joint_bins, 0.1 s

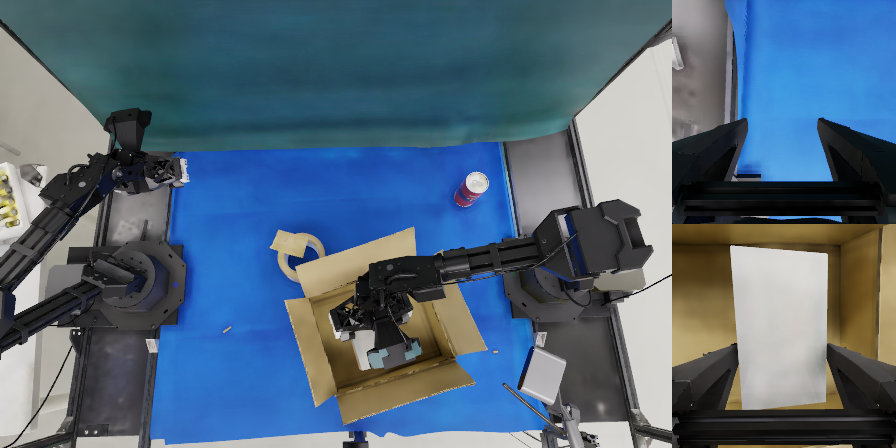R joints 6 14 5 23 66 -108, -116 -41 133, -35 5 -93, -25 96 15, 63. L joints 65 -35 51 2 55 -31, 209 381 146, 29 -10 -95, 9 -99 13, 53. Camera -143 20 1006, 27 0 -96, -2 -100 0

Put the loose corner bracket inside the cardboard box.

126 134 130 130 121 120 88 142 128 130 128 126 139 203
